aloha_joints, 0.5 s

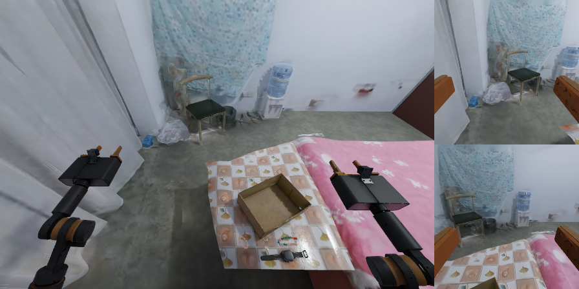R joints 109 -90 76 123 -29 -31 -156, 547 -439 475, 100 -2 0, -2 -100 1, 72. L joints -100 -93 107 -132 30 31 -19, 629 420 462, 100 -1 1, -1 -100 0, 72. Base. Camera 228 -1 875, 72 0 -69, 0 -100 0
[-1.742, -1.624, 1.860, -2.301, 0.524, 0.543, -0.339, 1.00, 1.896, -1.567, 1.333, 2.143, -0.507, -0.550, -2.729, 1.00, 0.000, 0.000, 0.000]

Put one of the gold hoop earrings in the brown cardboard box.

[-1.742, -1.624, 1.860, -2.301, 0.524, 0.543, -0.339, 1.00, 1.896, -1.567, 1.333, 2.143, -0.507, -0.550, -2.729, 1.00, 0.024, 0.010, 0.000]
